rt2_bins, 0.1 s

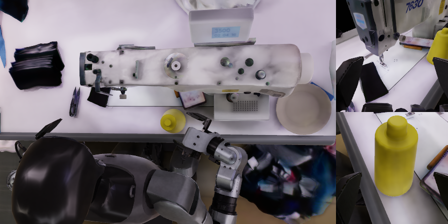R 111 -134 88, 36 79 -51, 91 -42 0, 81. L 89 156 187, 71 -69 -16, -71 -70 -9, 81. Camera 161 -207 863, -1 15 -99, 3 -99 -15

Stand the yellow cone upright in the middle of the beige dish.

0 131 135 123 128 129 129 0 128 128 128 128 128 128 1
